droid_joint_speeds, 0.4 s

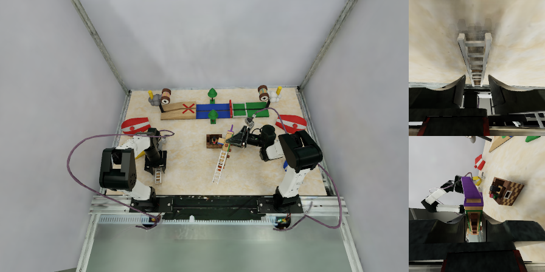R joints 12 105 28 66 -59 66, 293 -76 122, 32 94 -9, 20 -16 -97, 31. L joints -3 89 45 -54 1 -9, 165 294 20, -13 -1 -99, 11 -99 0, 57. Camera -156 12 972, 49 4 -87, 1 -100 -4

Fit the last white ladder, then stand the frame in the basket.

[0.00, 0.00, 0.00, 0.00, 0.00, 0.00, 1.00, 0.00, -0.01, -0.01, 0.01, 0.00, 0.00, 0.37]
